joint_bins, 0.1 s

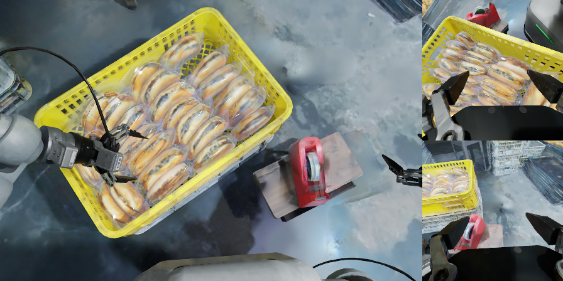R joints -132 51 110 123 51 -34 -53, 301 -441 533, 75 32 -58, 41 -91 2, 101. L joints 110 6 -72 -117 -37 -8 65, 323 170 483, -3 -68 -73, -89 35 -30, 101. Camera 142 14 1334, 24 -2 -97, -7 -100 0

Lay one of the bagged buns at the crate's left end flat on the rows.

128 128 128 128 128 128 128 255 119 145 142 130 132 115 132 255
